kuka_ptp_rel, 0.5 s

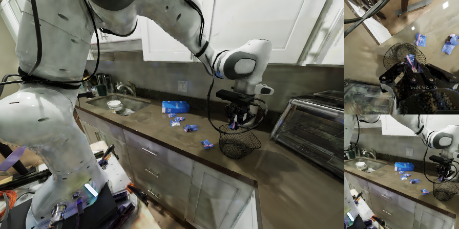R joints -9 27 -22 -99 12 124 -18, 580 -317 166, 0 -1 -100, 29 96 -1, 27. Camera 50 -420 448, 63 63 -45, 71 -71 1

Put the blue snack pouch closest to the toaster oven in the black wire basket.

PTP_REL {A1 -2.04, A2 7.37, A3 2.78, A4 -0.54, A5 1.94, A6 7.81, A7 -1.42}
GRIP(0.2)
